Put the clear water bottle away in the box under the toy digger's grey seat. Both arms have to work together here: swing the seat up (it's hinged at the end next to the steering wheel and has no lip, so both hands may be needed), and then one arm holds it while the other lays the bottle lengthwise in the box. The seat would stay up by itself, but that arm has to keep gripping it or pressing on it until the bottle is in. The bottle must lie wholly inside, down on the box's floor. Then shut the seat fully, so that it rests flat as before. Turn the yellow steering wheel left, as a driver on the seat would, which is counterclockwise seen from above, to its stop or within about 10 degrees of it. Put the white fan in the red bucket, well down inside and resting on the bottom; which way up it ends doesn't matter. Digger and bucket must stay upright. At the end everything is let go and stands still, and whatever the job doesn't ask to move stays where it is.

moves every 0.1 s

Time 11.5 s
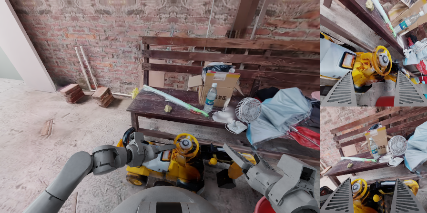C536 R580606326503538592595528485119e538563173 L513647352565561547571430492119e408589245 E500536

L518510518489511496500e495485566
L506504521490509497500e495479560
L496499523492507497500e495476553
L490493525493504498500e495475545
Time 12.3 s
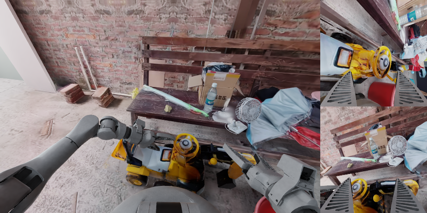C536 R580606326503538592595528485119e538563173 L512647364574564523566424499119e406574278 E500536

L497495505e499496504
L500497501
hold
hold
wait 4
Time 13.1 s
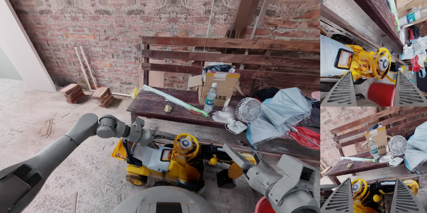C536 R580606326503538592595528485119e538563173 L511646365574563523565424499119e406573279 E500536

L505504501499500500460
L510507502499500500460
L508505502500500500460
L507506504500499500466
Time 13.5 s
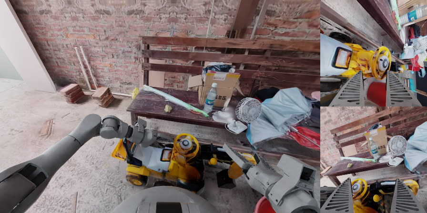C536 R580606326503538592595528485119e538563173 L514648365574564521565424500055e408574281 E500536

L509508505500499500477
L508506504
L507505504
L508506505
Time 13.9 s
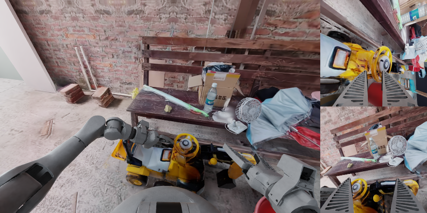C536 R580606326503538592595528485119e538563173 L518651365574563521565424500040e411575282 E500536

L508506505
L505504504
L505504504
L505505504
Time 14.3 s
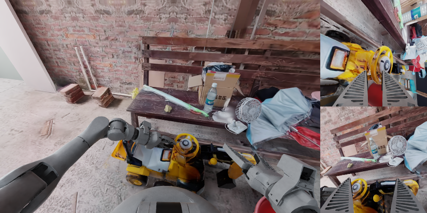C536 R580606326503538592595528485119e538563173 L520653366574563521565424500040e413576283 E500536

L505505504
L505505504
L505504504
L504503504
